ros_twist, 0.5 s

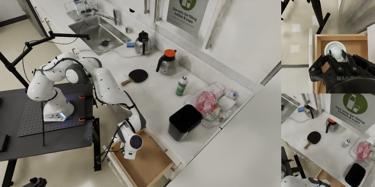R 424 -338 -138, -16 31 -94, 89 45 0, 46. Camera 435 -736 980, 13 59 -79, 98 -21 0

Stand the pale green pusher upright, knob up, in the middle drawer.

twist: {linear: {x: 0.003, y: 0.002, z: -0.234}, angular: {x: 0.00, y: 0.00, z: -0.01}}
gripper: {position: 0.006}
